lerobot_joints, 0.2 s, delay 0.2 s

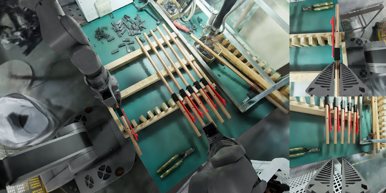R joints 67 -64 -130 -107 21 -37 46, 606 -340 171, 36 -1 -93, 93 -2 36, 26. L joints -36 49 97 -136 -66 69 -14, 340 21 90, 2 -27 -96, -100 5 -4, 15. Camera 353 -215 850, 15 25 -96, 86 -51 0
{"right_j1.pos": 66.8, "right_j2.pos": -63.8, "right_j3.pos": -129.8, "right_j4.pos": -106.8, "right_j5.pos": 20.6, "right_j6.pos": -37.0, "right_j7.pos": 46.5, "right_grip.pos": 21, "left_j1.pos": -35.9, "left_j2.pos": 48.8, "left_j3.pos": 97.1, "left_j4.pos": -135.8, "left_j5.pos": -65.6, "left_j6.pos": 68.6, "left_j7.pos": -13.6, "left_grip.pos": 13}

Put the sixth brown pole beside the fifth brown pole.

{"right_j1.pos": 66.8, "right_j2.pos": -63.8, "right_j3.pos": -129.8, "right_j4.pos": -106.8, "right_j5.pos": 20.6, "right_j6.pos": -37.0, "right_j7.pos": 46.5, "right_grip.pos": 22, "left_j1.pos": -44.0, "left_j2.pos": 39.1, "left_j3.pos": 101.5, "left_j4.pos": -117.7, "left_j5.pos": -58.4, "left_j6.pos": 61.4, "left_j7.pos": -28.0, "left_grip.pos": 9}
